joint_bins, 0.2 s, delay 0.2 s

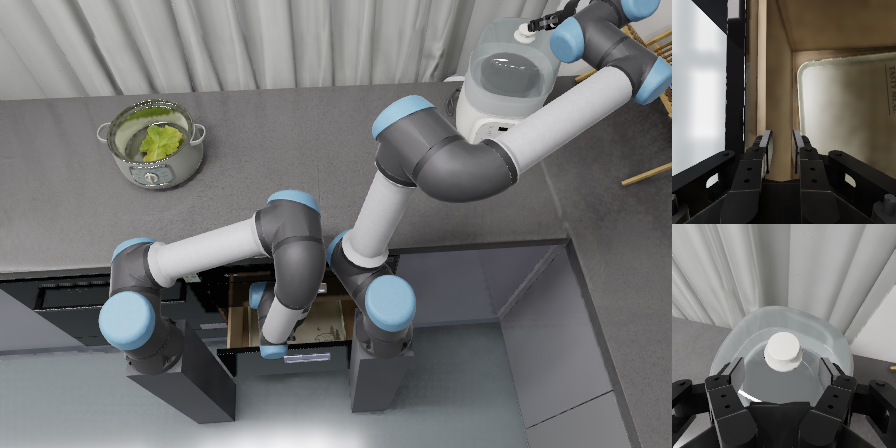R joints -242 -74 64 -95 -47 -69, 572 -721 1144, 69 16 -71, 22 -97 0, 66. L joints -266 -19 124 -179 -98 187, 125 -16 310, -16 28 -95, 99 0 -16, 19. Camera -409 -144 1917, 51 -4 -86, -7 -100 0

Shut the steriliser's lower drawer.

128 128 128 128 128 128 199 105 129 134 121 147 100 8
